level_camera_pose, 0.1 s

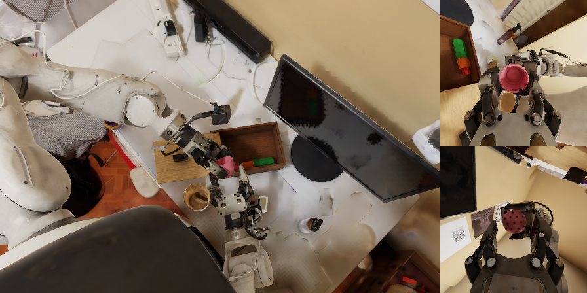R 15 852 179, -20 7 98, -93 31 -21, 73. L 11 853 185, 77 31 -55, -13 -78 -62, 54. Camera 1041, 0 96 27, 100 0 0
R504713295480507598407531479073 L503713296577531445487422438054

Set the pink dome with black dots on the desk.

R503713296480507598408532479071 L503713296577531445487422438013
